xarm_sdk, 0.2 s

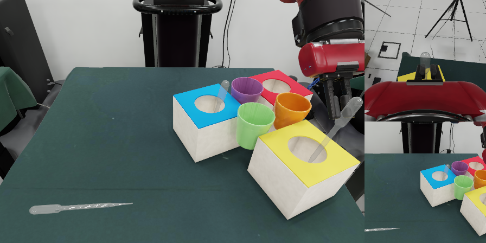R 791 230 232, 74 7 -67, 10 -100 0, 9. Camera 1070 -35 458, -75 5 -66, 4 100 2
arm.set_servo_cartesian([791.0, 229.8, 231.6, -179.9, -48.1, 5.5])
arm.set_gripper_position(182)

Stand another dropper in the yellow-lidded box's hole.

arm.set_servo_cartesian([789.0, 229.1, 186.6, -179.6, -47.4, 5.5])
arm.set_gripper_position(105)
